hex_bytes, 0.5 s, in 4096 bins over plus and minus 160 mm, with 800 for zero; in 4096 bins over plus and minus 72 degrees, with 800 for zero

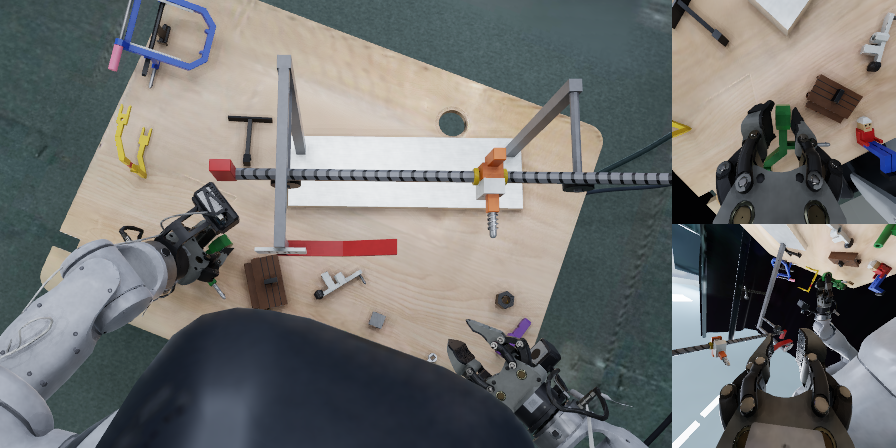R 169 888 -7, -67 24 70, -59 39 -70, 32. L -184 1036 132, 42 85 32, 63 -2 -78, 21. Camera 1092, 0 99 16, 100 0 0

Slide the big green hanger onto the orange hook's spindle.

800800800800800800BE39F5AA87E571986A783FFF
